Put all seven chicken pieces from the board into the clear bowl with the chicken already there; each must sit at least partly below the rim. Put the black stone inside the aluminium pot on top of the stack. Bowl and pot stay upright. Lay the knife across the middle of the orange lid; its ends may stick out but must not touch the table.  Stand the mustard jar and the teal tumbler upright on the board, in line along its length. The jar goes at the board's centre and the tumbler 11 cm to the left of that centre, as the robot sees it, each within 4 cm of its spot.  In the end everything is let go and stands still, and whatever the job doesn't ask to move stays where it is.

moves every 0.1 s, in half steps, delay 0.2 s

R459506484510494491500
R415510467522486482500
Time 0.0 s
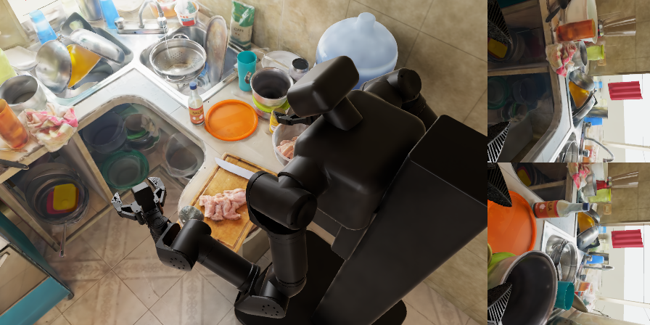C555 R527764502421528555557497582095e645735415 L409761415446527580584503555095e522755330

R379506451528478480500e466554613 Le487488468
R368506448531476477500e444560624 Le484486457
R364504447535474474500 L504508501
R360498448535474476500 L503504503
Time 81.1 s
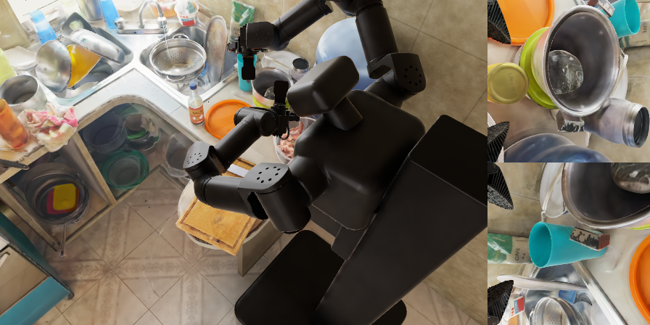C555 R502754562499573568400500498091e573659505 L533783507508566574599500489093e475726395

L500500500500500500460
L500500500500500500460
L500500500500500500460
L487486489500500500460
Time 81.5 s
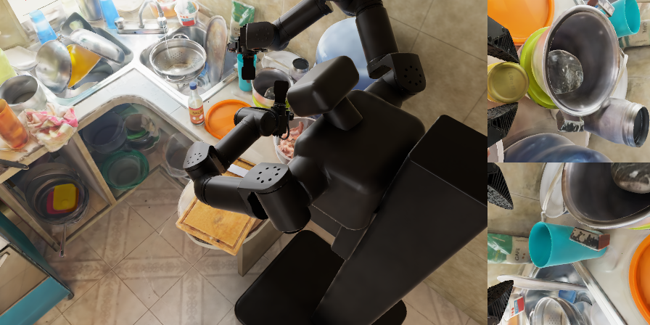C555 R502754562499573568400500498091e573659505 L533783507508566574599500489054e475726395

L473472476500500500460
L454454460
L444438451504502501490
L435440428504508501490
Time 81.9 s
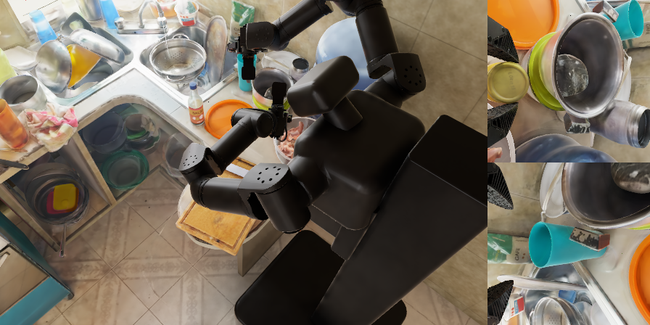C555 R502754562499573568400500498091e573659505 L530781502509568573599500489054e471725391

L431446413504512499490
L429452403502514499490
L430454401502514501490e450466375
L432462398504514501490e466470362
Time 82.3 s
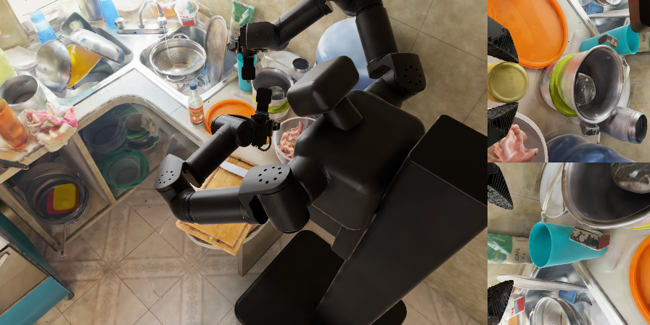C555 R502754562499573568400500498091e573659505 L518773485514568572598499481054e458719374

L436472393504512499490
L439484388502512501490
L444488389502512501490
L447496386502512501490
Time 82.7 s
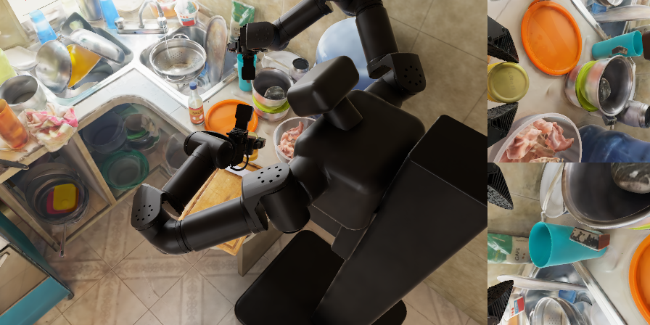C555 R502754562499573568400500498091e573659505 L505768462522567570595499470054e451711346

L450504381502512501490
L456512379500512500490
L459514383498512499490
L470528417498508499490
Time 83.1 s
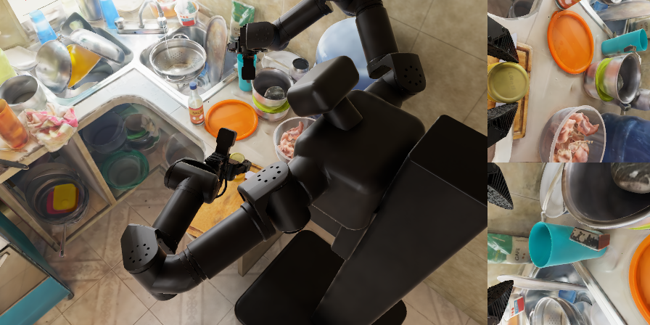C555 R502754562499573568400500498091e573659505 L494768439529566569592501460054e456698317

L478542450
L494540477
L500534492
L502516501
